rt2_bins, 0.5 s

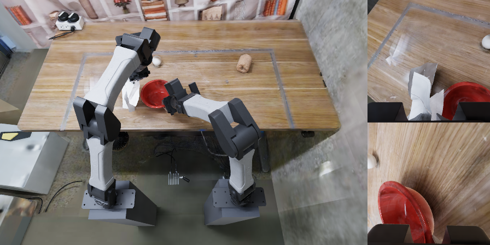R 396 47 47, 58 27 -77, -66 -39 -64, 10. L 429 152 185, 44 45 -78, 48 -85 -22, 20. Camera -121 -48 858, 46 1 -89, -1 -100 -1

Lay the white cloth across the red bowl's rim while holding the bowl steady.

0 128 128 128 128 128 128 255 129 128 128 128 127 127 255
